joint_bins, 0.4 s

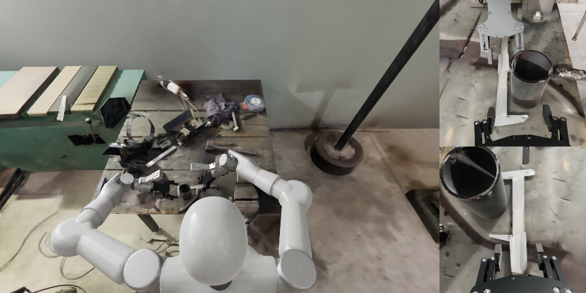R joints 81 12 -96 -61 48 23 52, 470 118 25, -8 61 -79, 99 14 0, 47. L joints -87 64 119 -73 -67 -20 -64, 427 251 44, 11 -85 -52, -99 -13 1, 69. Camera -87 -14 1081, 62 2 -79, 2 -100 -2

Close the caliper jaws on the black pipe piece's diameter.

127 127 127 130 127 126 128 175 115 127 132 121 143 153 140 255
